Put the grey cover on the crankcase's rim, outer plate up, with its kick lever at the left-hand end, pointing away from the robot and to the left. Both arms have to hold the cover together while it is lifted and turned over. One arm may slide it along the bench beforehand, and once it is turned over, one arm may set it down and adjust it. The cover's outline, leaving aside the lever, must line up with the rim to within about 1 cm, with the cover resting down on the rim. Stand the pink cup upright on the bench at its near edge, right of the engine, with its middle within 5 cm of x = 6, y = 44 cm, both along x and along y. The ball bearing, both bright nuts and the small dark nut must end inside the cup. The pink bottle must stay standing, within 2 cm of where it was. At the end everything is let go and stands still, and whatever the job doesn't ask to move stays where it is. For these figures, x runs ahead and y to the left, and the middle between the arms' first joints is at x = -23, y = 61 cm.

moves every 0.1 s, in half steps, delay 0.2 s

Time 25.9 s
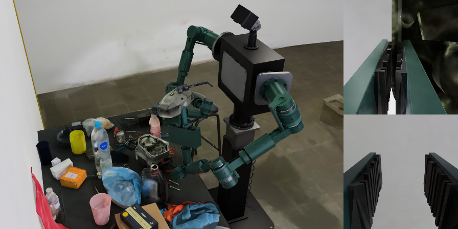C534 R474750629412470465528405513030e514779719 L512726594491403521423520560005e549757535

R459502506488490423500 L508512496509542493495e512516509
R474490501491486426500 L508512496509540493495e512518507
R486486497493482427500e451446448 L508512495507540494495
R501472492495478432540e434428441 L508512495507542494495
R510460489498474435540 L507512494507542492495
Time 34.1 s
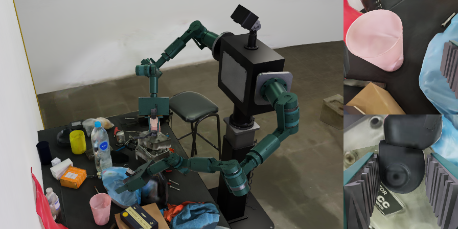C534 R477781622500587451400497496033e476749719 L443800547423563511530519594069e555729499

R502508505
R503508503
R502508505
R502506505
R501504503
R501504503
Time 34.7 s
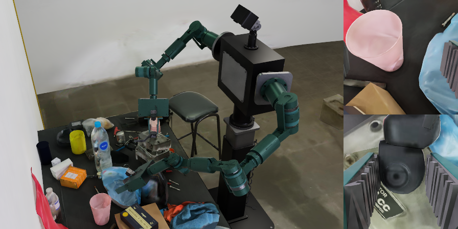C534 R476782622500587451400497495032e477751719 L443800547423563511530519593069e555729499

hold
hold
R499502502502500501490 L493506502500500500474
R499502502504502501490 L486512503500500500474
R501502503510502502490 L473522505500500500483
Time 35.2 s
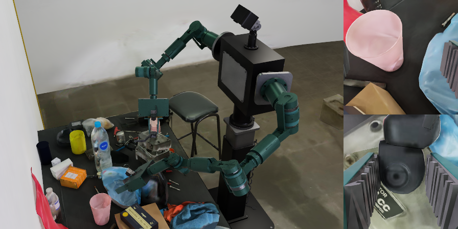C534 R477782622500587451400497495032e477750719 L443800547423563511530519593065e555730500

R500500504515500499490 L461532507500500500494
R498500506517500500490 L453540512
R499500504517502500490 L448542513
R499498502517502500490 L450540514
R499496502517500500490 L455538513
